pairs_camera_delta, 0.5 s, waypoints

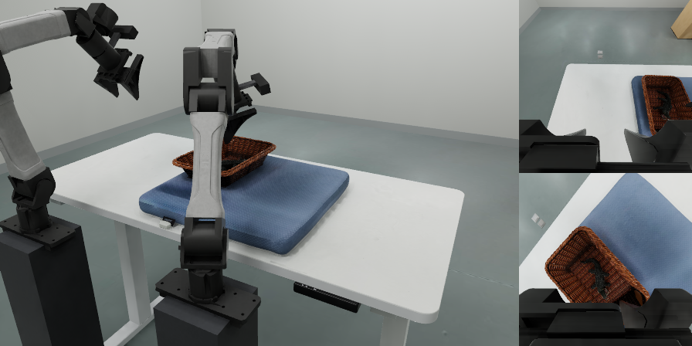R -96 -102 1104, 21 80 56, 28 50 -82, 55. L -380 -221 1157, 33 41 85, 88 18 -44, 74. Camera 506, 0 -92 -39

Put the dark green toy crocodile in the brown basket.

R: position x=+0 y=-7 z=-3 rotation rx=+1.6 ry=+0.0 rz=+0.0 grip=+1 | L: position x=+0 y=+0 z=+0 rotation rx=-0.1 ry=+0.0 rz=+0.0
